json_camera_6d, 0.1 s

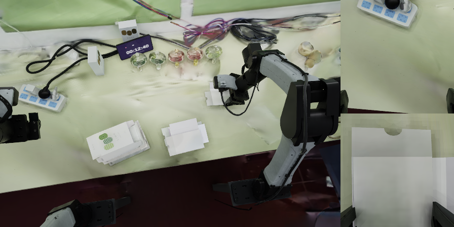R 220 -66 851, -42 40 81, -5 -91 42, 68. L -414 31 577, -24 -8 97, 97 -7 24, 94. Camera 809, 0 -32 -95
{"right": {"position": [0.220, -0.066, 0.851], "rotation": [-0.905, -0.133, -0.404, -0.053, -0.907, 0.417], "gripper": 0.068}, "left": {"position": [-0.414, 0.031, 0.577], "rotation": [-0.046, -0.995, -0.094, 0.969, -0.067, 0.238], "gripper": 0.094}}

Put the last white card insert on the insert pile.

{"right": {"position": [0.219, -0.081, 0.838], "rotation": [-0.905, -0.114, -0.410, -0.054, -0.926, 0.375], "gripper": 0.065}, "left": {"position": [-0.414, 0.031, 0.577], "rotation": [-0.046, -0.994, -0.094, 0.969, -0.067, 0.238], "gripper": 0.095}}
